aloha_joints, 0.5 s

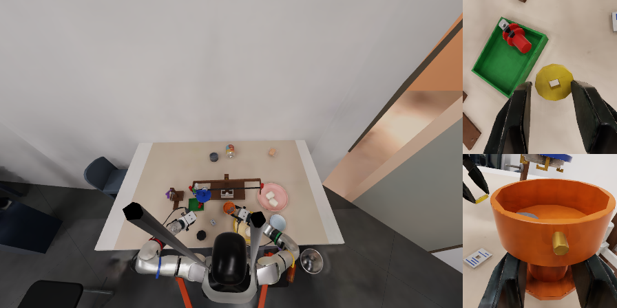R joints -43 -51 57 -6 42 -15 14, 304 18 114, 43 90 -8, 88 -40 26, 32. L joints -42 109 -73 -22 -56 -7 -9, 266 227 66, 61 -36 -70, -73 -60 -33, 31. Camera -71 -6 1077, 63 2 -78, 3 -100 0
[-0.728, 1.910, -1.282, -0.391, -0.974, -0.120, -0.153, 0.37, -0.744, -0.892, 0.996, -0.103, 0.739, -0.259, 0.244, 0.39]

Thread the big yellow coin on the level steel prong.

[-0.573, 1.843, -1.463, -0.130, -1.148, -0.706, 0.002, 0.00, -0.744, -0.892, 0.996, -0.103, 0.739, -0.259, 0.244, 0.00]
